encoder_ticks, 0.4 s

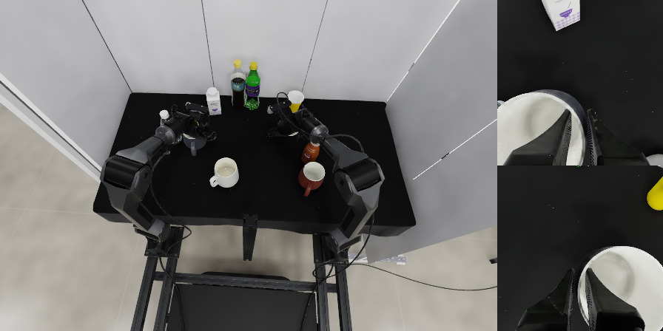R joints 26 102 -78 -1 42 1, 395 -100 121, 42 21 -89, 45 -89 0, 11. L joints -18 93 -63 3 36 -4, 382 194 102, 45 -12 -89, -26 -97 0, 16. Camera -192 1 934, 47 1 -88, 5 -100 2
2341,3211,1165,2038,2530,2058,11,1840,3106,1331,2081,2452,2003,16

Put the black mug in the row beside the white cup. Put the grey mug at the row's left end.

2554,3094,1346,1965,2477,2209,0,1842,2874,1582,2090,2434,1985,0
